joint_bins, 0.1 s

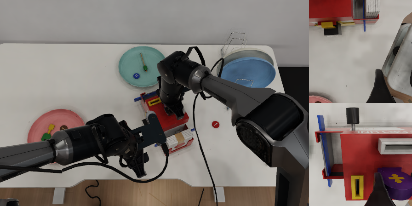R joints 37 120 -88 -2 61 105, 331 -61 155, -1 0 -100, -92 -39 1, 38. L joints -58 92 -54 1 42 9, 176 27 198, 11 -22 -97, -92 -39 -2, 38. Camera -2 1 854, 44 -2 -90, -1 -100 2

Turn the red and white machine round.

128 126 131 127 126 115 0 128 128 128 128 128 128 95
